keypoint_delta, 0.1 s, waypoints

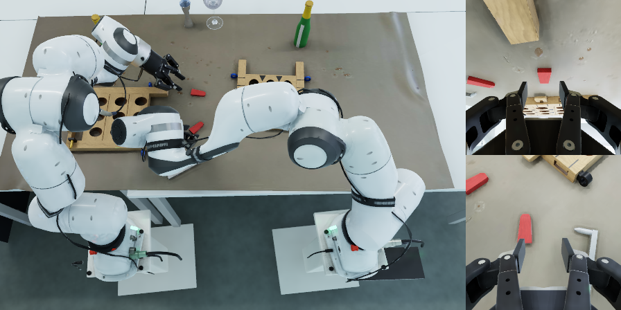R -161 1082 543, 43 81 41, 68 1 -73, 48. L -214 1101 760, 65 75 -13, 20 0 98, 48. Camera 1160, -1 92 39, 100 2 0

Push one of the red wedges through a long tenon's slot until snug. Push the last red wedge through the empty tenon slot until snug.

R458527507516486509511485516 L502499501497501495499501504
